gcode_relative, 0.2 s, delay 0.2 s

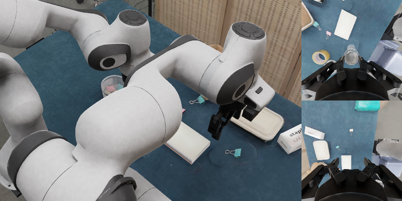R 330 -244 304, -2 -2 -100, -100 -3 2, 85. L 276 45 206, -1 -1 -100, -91 -42 2, 47. Camera -255 -526 1178, 45 43 -78, 69 -72 0

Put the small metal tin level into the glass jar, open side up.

T2 G91 G1 X-0.1 Y0.0 Z-0.5 A0.0 B0.0 C0.0 S6.4
